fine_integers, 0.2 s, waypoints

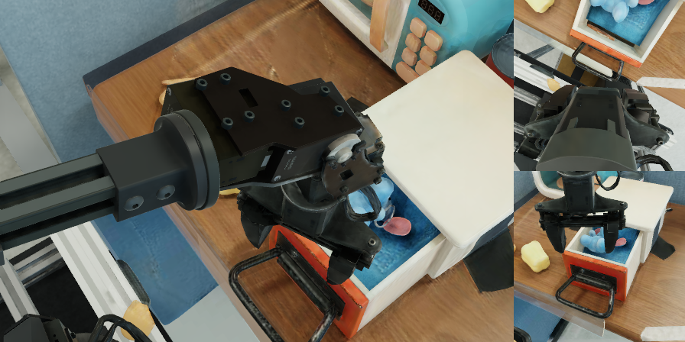R 181 -14 155, -8 5 -100, 50 -86 -8, 49. Camera 49 -159 593, 28 42 -86, 83 -55 0
18083,-1410,15512,-29698,-8014,939,4940

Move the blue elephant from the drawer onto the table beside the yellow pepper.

21330,-672,15599,-29783,-8016,1059,4940
